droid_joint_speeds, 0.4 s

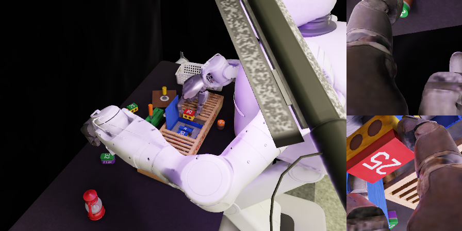R joints 24 -28 46 120 -130 50 -37, 347 -25 104, -1 10 -99, -99 -10 0, 42, tips -51 -69 201, -49 -122 201, -26 -77 96, -5 -81 91, 14 -87 80. L joints 52 -50 44 80 -107 27 -5, 557 256 143, 6 -33 -94, 98 17 0, 60, tips -49 61 200, -48 131 199, -22 72 103, -2 75 100, 16 82 88. Camera 82 756 804, 30 -69 -66, -91 -40 1

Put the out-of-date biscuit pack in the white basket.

[0.58, -0.73, -0.19, 0.12, 0.76, -0.30, 0.48, 0.76, 0.000, 0.000, 0.000, 0.000, 0.000, 0.000, 0.000, 0.000, 0.000, 0.000, 0.000, 0.000, 0.000, 0.000, 0.000, 0.00, 0.00, 0.00, 0.00, 0.00, 0.00, 0.00, 0.35, 0.000, 0.000, 0.000, 0.000, 0.000, 0.000, 0.000, 0.000, 0.000, 0.000, 0.000, 0.000, 0.000, 0.000, 0.000]
